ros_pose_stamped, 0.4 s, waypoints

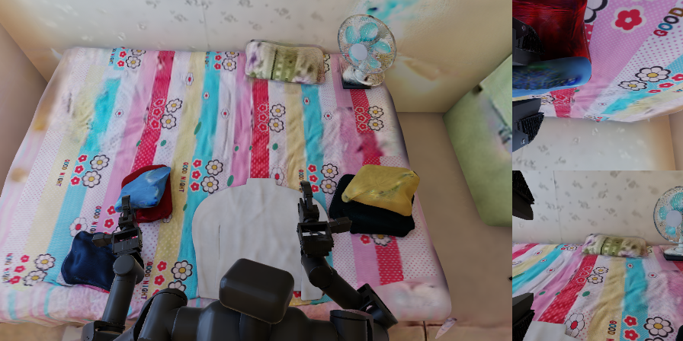R 497 -131 321, 93 16 -34, -34 -6 -94, 82. L 462 587 106, 87 36 -34, 33 10 94, 36. Camera -2 12 1325, 49 3 -87, 9 -100 2
right_pose: {position: {x: 0.4973, y: -0.1306, z: 0.3214}, orientation: {x: -0.626, y: 0.528, z: -0.371, w: 0.438}}
right_gripper: {position: 0.0823}
left_pose: {position: {x: 0.4620, y: 0.5874, z: 0.1055}, orientation: {x: 0.468, y: 0.672, z: 0.482, w: 0.312}}
left_gripper: {position: 0.0360}

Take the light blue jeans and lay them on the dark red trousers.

right_pose: {position: {x: 0.4973, y: -0.1306, z: 0.3216}, orientation: {x: -0.626, y: 0.528, z: -0.371, w: 0.438}}
right_gripper: {position: 0.0824}
left_pose: {position: {x: 0.4622, y: 0.5843, z: 0.1015}, orientation: {x: 0.471, y: 0.670, z: 0.480, w: 0.314}}
left_gripper: {position: 0.0000}
